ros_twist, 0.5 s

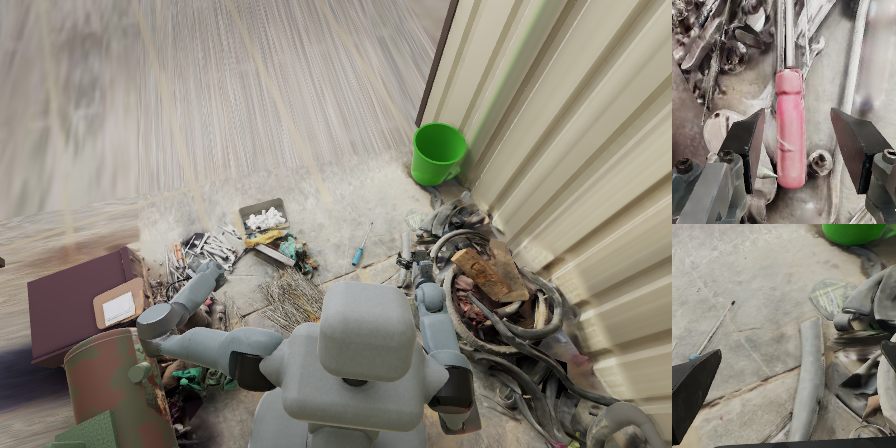R 546 -221 233, 82 10 -57, 14 -99 2, 101. L 342 642 67, 7 42 -90, 82 -55 -19, 43. Camera -122 49 1625, 48 3 -88, 11 -99 2

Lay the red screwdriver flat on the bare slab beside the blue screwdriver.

right_twist: {linear: {x: 0.000, y: 0.000, z: 0.000}, angular: {x: 0.00, y: 0.00, z: 0.00}}
right_gripper: {position: 0.101}
left_twist: {linear: {x: -0.007, y: 0.012, z: -0.006}, angular: {x: 0.00, y: 0.00, z: 0.02}}
left_gripper: {position: 0.042}
